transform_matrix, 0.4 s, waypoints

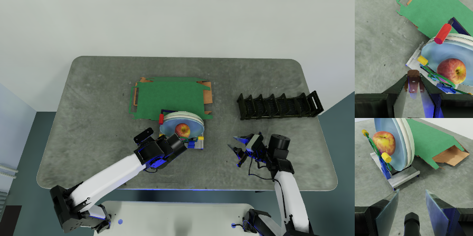R 308 -227 148, 54 67 -50, 78 -63 -1, 39. L 276 81 199, 55 12 -82, 53 -82 23, 16. Camera 15 13 959, 44 -1 -90, 2 -100 2
right matrix: 0.322 0.777 0.540 0.308 0.389 -0.629 0.673 -0.227 0.863 -0.007 -0.505 0.148; gripper: 0.039
left matrix: 0.645 0.527 0.554 0.276 0.562 -0.818 0.123 0.081 0.518 0.232 -0.823 0.199; gripper: 0.016

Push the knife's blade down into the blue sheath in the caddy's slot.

right matrix: 0.322 0.778 0.540 0.308 0.389 -0.629 0.673 -0.227 0.863 -0.007 -0.505 0.148
left matrix: 0.605 0.159 0.780 0.271 0.179 -0.982 0.061 0.002 0.776 0.102 -0.623 0.234; gripper: 0.000
